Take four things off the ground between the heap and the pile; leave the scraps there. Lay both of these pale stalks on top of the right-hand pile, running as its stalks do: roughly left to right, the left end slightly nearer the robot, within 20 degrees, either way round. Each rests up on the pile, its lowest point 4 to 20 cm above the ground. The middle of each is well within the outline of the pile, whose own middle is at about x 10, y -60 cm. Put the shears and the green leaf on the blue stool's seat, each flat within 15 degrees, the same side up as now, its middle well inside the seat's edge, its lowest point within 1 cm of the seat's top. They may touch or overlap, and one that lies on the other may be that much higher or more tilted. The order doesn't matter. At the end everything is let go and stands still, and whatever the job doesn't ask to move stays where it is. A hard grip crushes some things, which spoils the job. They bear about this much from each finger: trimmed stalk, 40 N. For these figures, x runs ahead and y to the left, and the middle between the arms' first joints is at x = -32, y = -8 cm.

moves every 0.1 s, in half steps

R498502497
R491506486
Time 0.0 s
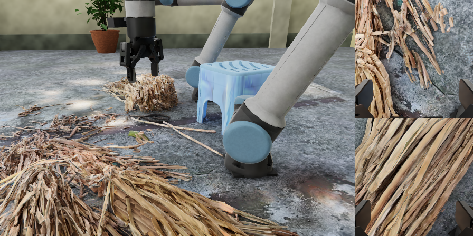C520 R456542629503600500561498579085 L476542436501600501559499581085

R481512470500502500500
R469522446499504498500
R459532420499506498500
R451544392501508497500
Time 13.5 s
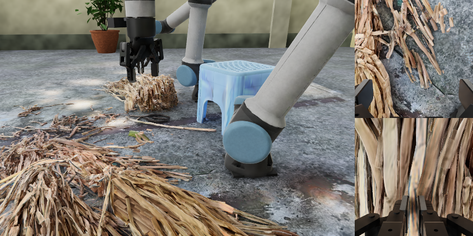C520 R443580664502600492594500534009 L476542436501600501559499581085

R500504500503500501514
R500502500501500502514
R498474497500500500511
R497448495
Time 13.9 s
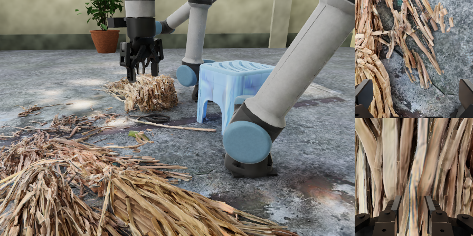C520 R443580664502600493594500533023 L476542436501600501559499581085

R493422469501486502500
R485404443502472503500
R479394410503458505507
R473388385503446505507
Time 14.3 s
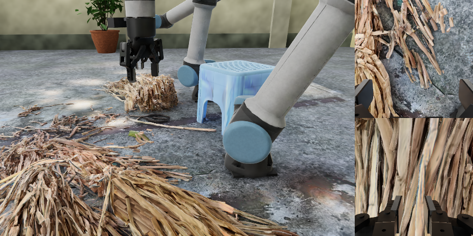C520 R441571658502600494591501542023 L476542436501600501559499581085

R475398386503448505509
R476410394503452505509
R484434425502466503500
R491456451502478503500
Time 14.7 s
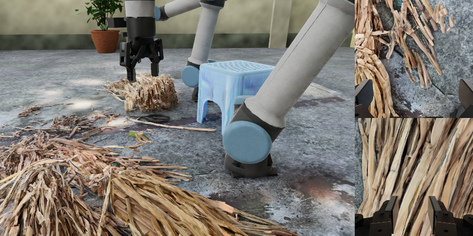C520 R438561645502600495581502559032 L476542436501600501559499581085

R496472474501488502500
R497484488501494502500
R499488494
R499490498
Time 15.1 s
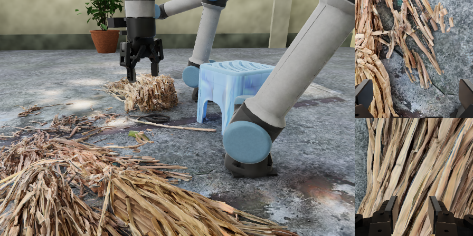C520 R438559643501600495579502562032 L476542436501600501559499581085

R497492499
R498494501
hold
hold
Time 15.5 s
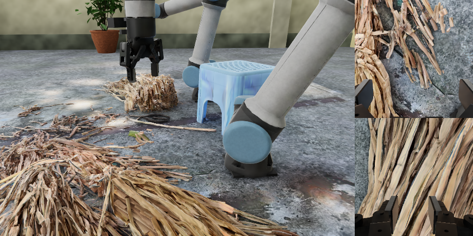C520 R438558643501600496578502562032 L476542436501600501559499581085

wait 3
R497506492500498500500
R485514469500494500500
R469528432502488499500
R455548384502480499500
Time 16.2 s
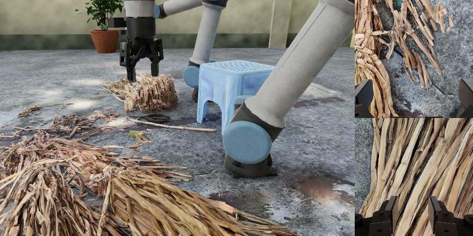C520 R437558641501600496577502563032 L476542436501600501559499581085

R445568334502472499500
R445584282502464499500
R458572316502470499500
R473584281503466501500
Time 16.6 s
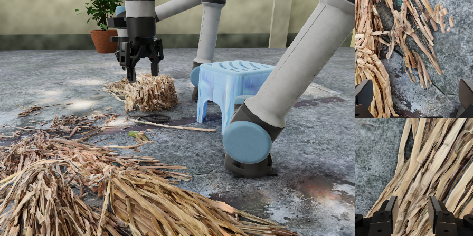C520 R430567618502600497568501573032 L476542436501600501559499581085

R492596247503462501500
R500578292503470501500
R524592256503464501500
R552604233503462501500
